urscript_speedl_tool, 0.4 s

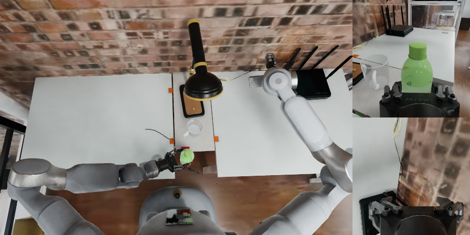R 423 864 518, 29 72 63, -20 -60 77, 101. L 59 1051 146, 84 42 34, 38 -1 -93, 61. Camera 1148, 0 95 31, 100 0 0

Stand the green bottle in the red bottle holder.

speedl(in_tool([0.000, 0.000, 0.000, 0.00, 0.00, 0.00]), a=5) # right
rq_move(2) # right
speedl(in_tool([-0.029, -0.002, 0.013, 0.00, 0.00, 0.00]), a=5) # left
rq_move(202) # left
